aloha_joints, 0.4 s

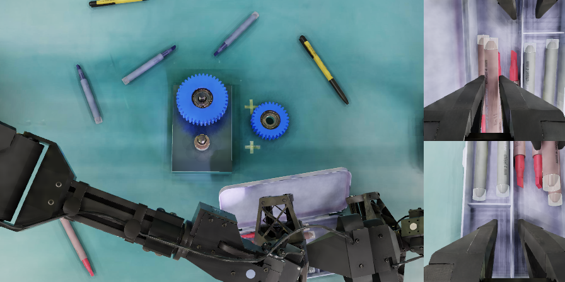R joints 49 4 63 62 -28 -29, -173 -204 16, -13 67 -73, 98 19 -1, 16. L joints -20 51 -44 17 68 -31, -157 -133 51, 17 -33 -93, -98 -14 -13, 10. Camera -160 5 804, 21 -2 -98, 0 -100 2
[-0.353, 0.894, -0.760, 0.298, 1.180, -0.547, 0.15, 0.848, 0.063, 1.108, 1.078, -0.486, -0.500, 0.25]

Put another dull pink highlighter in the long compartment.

[-0.349, 0.905, -0.736, 0.308, 1.155, -0.556, 0.00, 0.842, 0.069, 1.110, 1.079, -0.481, -0.494, 0.25]
